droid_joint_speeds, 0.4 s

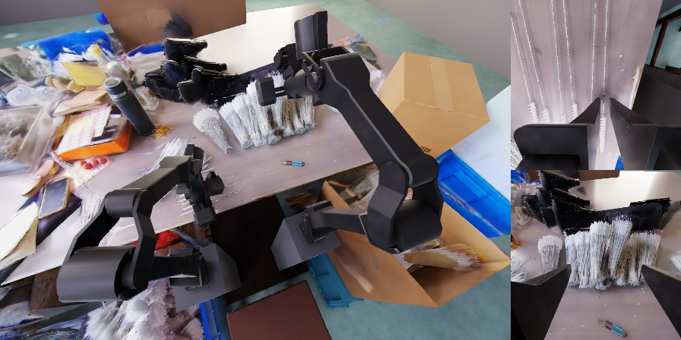R joints -1 69 75 -44 1 -1, 350 -198 294, 79 -3 -62, -2 -100 2, 86. L joints -18 84 42 -48 0 66, 203 128 14, -1 1 -100, -99 -11 1, 11. Camera -72 29 621, 49 -17 -85, -33 -95 -1

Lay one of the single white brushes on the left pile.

[0.00, 0.00, 0.00, 0.00, 0.00, 0.00, 0.00, 0.00, 0.02, 0.01, 0.00, 0.00, 0.02, 1.00]
